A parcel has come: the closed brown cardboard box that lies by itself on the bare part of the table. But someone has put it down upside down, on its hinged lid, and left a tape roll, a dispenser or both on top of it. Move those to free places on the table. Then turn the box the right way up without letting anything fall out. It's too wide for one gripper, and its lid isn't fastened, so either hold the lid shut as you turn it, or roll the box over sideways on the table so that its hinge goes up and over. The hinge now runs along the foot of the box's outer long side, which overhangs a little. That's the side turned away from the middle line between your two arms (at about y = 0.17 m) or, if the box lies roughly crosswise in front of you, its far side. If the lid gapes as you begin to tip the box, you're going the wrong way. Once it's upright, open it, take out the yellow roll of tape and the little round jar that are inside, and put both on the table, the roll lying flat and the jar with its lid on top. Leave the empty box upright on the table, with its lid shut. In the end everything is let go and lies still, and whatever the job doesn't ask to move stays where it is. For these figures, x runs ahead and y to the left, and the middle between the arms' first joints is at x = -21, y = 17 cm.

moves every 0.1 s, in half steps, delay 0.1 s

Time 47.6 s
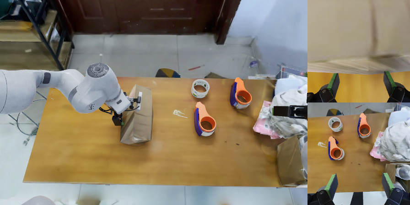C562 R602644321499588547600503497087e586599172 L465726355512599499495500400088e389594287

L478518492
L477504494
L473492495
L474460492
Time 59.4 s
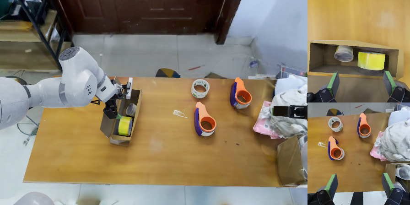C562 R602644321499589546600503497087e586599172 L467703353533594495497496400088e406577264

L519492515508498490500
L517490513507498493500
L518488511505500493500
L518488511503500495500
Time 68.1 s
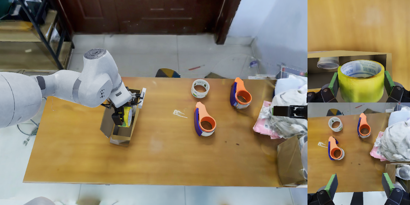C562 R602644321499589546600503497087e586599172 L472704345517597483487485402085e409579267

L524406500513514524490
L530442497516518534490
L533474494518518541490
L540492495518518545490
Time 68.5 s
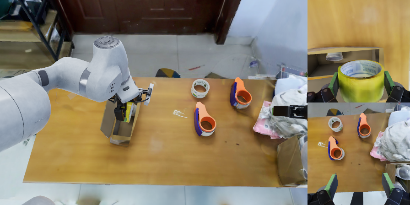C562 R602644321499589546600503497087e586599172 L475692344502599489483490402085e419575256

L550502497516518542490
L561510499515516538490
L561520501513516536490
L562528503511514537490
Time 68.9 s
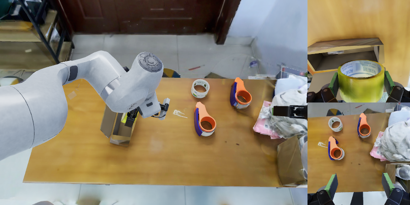C562 R602644321499589546600503497087e586599172 L480692341475597504476498403085e420577260

L560534505511514539490
L562536507511514541490
L561538509512514543490
L559540510514514544490
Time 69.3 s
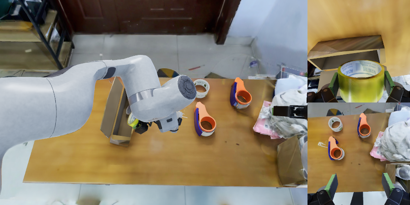C562 R602644321499589546600503497087e586599172 L487695338456588515468500405085e424582272

L553544513515514546490
L547550514516514546490
L545568514513510536490
L545588512509506527490
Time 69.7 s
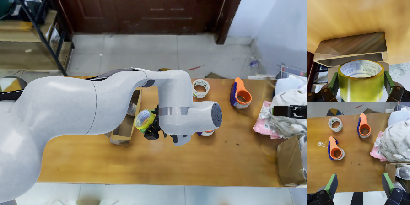C562 R602644321499589546600503497087e586599172 L493700336439574527460501408085e435591282

L533602516503502516490
L522610518500500510490
L512594520499498506490
L510590521
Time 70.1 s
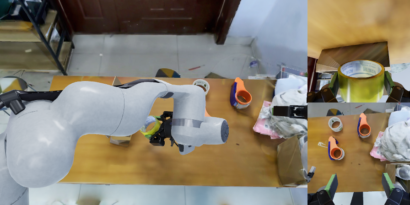C562 R602644321499589546600503497087e586599172 L497712335434569530459500409085e444600288

L512590520
L513588518
L515584516
L515566514
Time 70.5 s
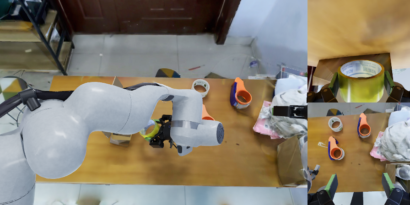C562 R602644321499589546600503497087e586599172 L496723336434569529460499408085e447606292

L519556513
L524550510
L523540512
L524540510
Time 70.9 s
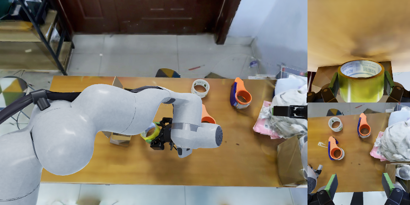C562 R602644321499589546600503497087e586599172 L497729335433569528460499408085e449610293

L524538510
L524538510
L520536511
L520540509
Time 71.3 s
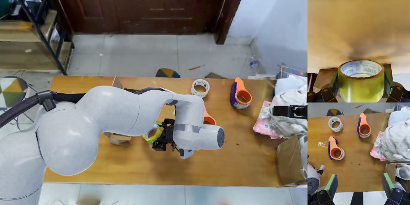C562 R602644321499589546600503497087e586599172 L499730335434569529460500408085e451612293

L520544507
L521548504
L521548504
L519548505
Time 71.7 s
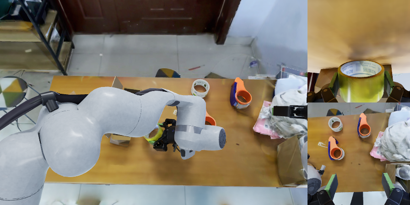C562 R602644321499589546600503497087e586599172 L501731335433569529460500409085e452612293

L517548505
L515548505
L513546506
L511546506
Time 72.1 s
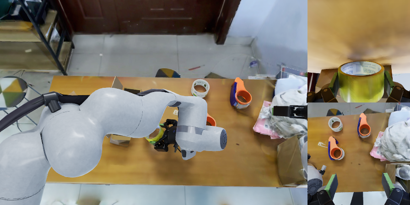C562 R602644321499589546600503497087e586599172 L501731335433568530459500409085e452613293

L511546506
L511546506
L511546506
L505522503
L498500498
L498500498500502502514
hold
L496502499
L494504499
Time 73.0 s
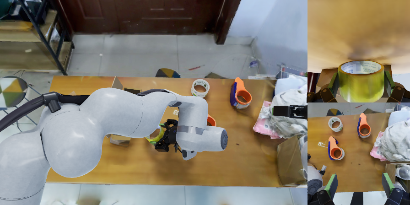C562 R602644321499589546600503497087e586599172 L502730334434569530459500409087e452613293

L492506499
L492506499
L492506499
L494504501
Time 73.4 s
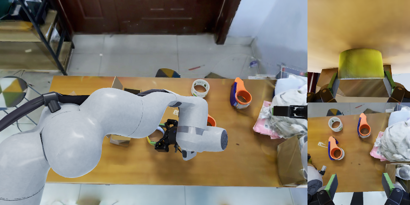C562 R602644321499589546600503497087e586599172 L502730334434569530459500409087e452612293

L496504503
L499504504
L520474496
L539446491
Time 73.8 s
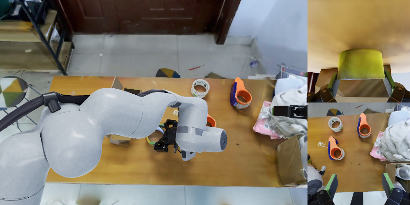C562 R602644321499589546600503497087e586599172 L501731334433568530459500409087e452613293

L536430497496498487500
L528422507491494471500
L500426520484490458500
L470436536480490449500
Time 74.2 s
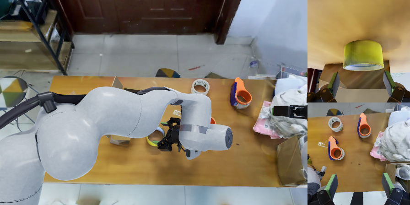C562 R602644321499589546600503497087e586599172 L506723334437572529460502408087e449608291

L443444543480490447500
L428450542480490447500
L426454538482490446500
L431456535484492446500
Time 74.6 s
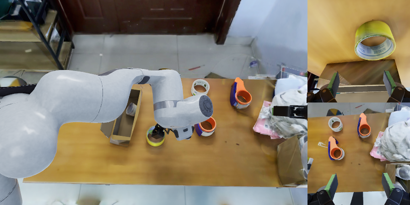C562 R602644321499589546600503497087e586599172 L500716343458589518467503406087e432596289

L435458536484492448500
L438460538486492448500
L440462541486490448500
L443464545488490447500
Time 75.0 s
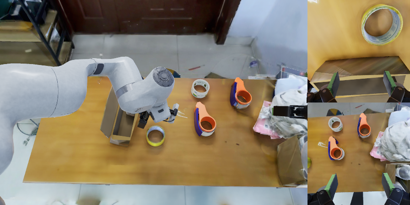C562 R602644321499589546600503497087e586599172 L489712350483598507473502404087e416587283

L444466549488490447500
L450468548491490449500
L468474536495494462500
L478476535496494466500
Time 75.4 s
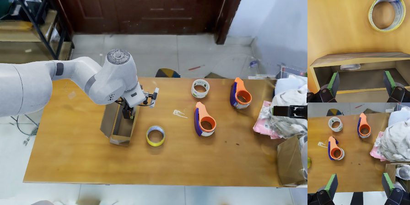C562 R602644321499589546600503497087e586599172 L479709356505600500479501402087e405585279

L493478530494494469500
L499478531494496467500
L503482530495496470500
L505484530497496470500
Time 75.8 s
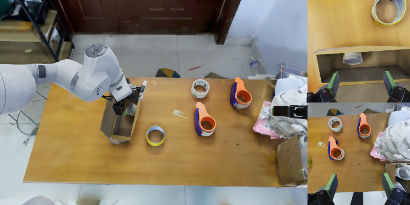C562 R602644321499589546600503497087e586599172 L472707360518598497482500402087e398585278

L509484529497496472500
L511480528497498474500
L511480526498498476500
L513478526498498478500
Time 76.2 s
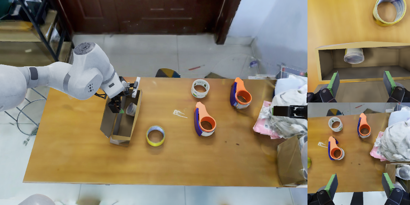C562 R602644321499589546600503497087e586599172 L470708362526597495483499401087e392587279

L514476530500496478500
L512474532500496478500
L514474530501498482500
L515476528501498484500
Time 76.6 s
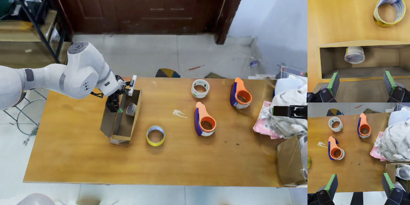C562 R602644321499589546600503497087e586599172 L468708362530595494485498401087e389588280

L519476525501498486500
L521474525502500487500
L521474525502500487500
L521474525502500487500
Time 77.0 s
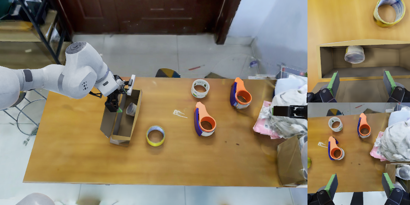C562 R602644321499589546600503497087e586599172 L468708363532595493485498401087e388589280

L516478523502498489500
L509488515501498492500
L505496507
hold
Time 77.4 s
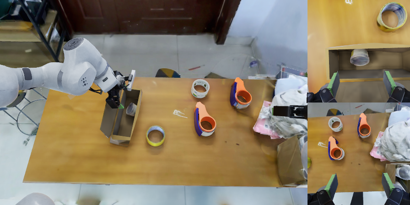C562 R602644321499589546600503497087e586599172 L470705366536593495485500401087e387590281

hold
hold
hold
hold
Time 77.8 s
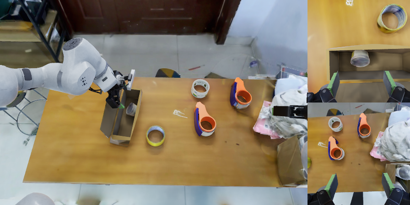C562 R602644321499589546600503497087e586599172 L471705366538592494485500401087e386590282

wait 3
L500514500503502514491
L504530499504502524491
L506542501506502533492
L505544505509500539500
L504542509510500533500
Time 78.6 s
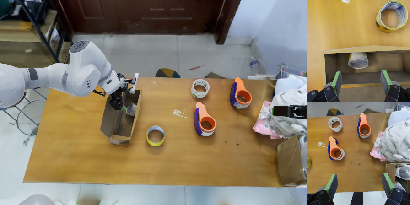C562 R602644321499589546600503497087e586599172 L473709364532594493483498401078e390591284

L498540513509498525500
L492546514507498517500
L490554512506498513500
L494560511504498509500
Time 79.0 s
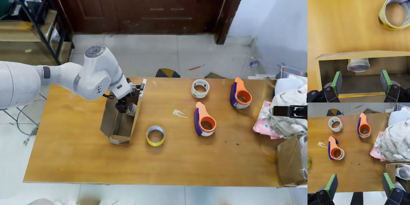C562 R602644321499589546600503497087e586599172 L475715364523597495483499401078e396591287

L503566506503498508500
L513572504
L515576503
L515570503
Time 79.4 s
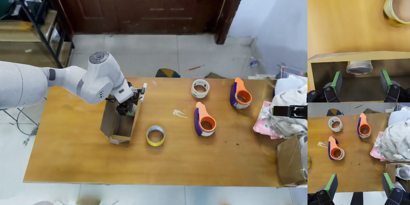C562 R602644321499589546600503497087e586599172 L475723365521598497483500401078e398594290

L513562504
L510544508
L506528509
L502518510
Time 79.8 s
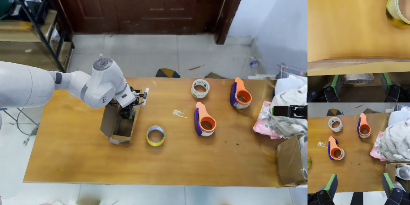C562 R602644321499589546600503497087e586599172 L476730364522598496483500401078e399597294

L500512510
L499512508
L499512508
L501512506
